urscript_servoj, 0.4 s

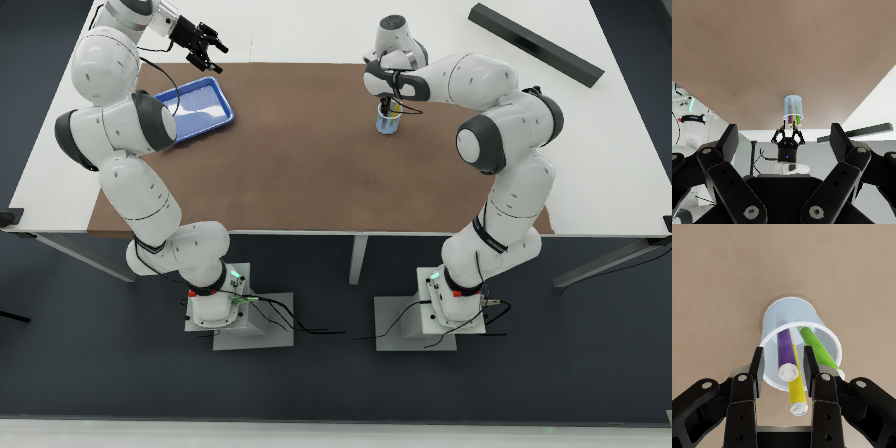R joints 12 14 12 -107 -10 124 -56, 580 -175 128, 6 -7 -100, 99 -8 7, 36. L joints 12 12 -4 -90 -42 88 -70, 600 350 300, -6 -70 -71, 100 -8 0, 87. Camera -318 -5 1105, 41 0 -91, 0 -100 0
servoj([0.2027, 0.2439, 0.2065, -1.8709, -0.1674, 2.1567, -0.9790]) # right
rq_move(149) # right
servoj([0.2058, 0.2124, -0.0702, -1.5765, -0.7281, 1.5431, -1.2232]) # left
rq_move(2) # left

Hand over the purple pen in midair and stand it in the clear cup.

servoj([0.2040, 0.1703, 0.2212, -1.7915, -0.1454, 2.0050, -0.9916]) # right
rq_move(139) # right
rq_move(1) # left
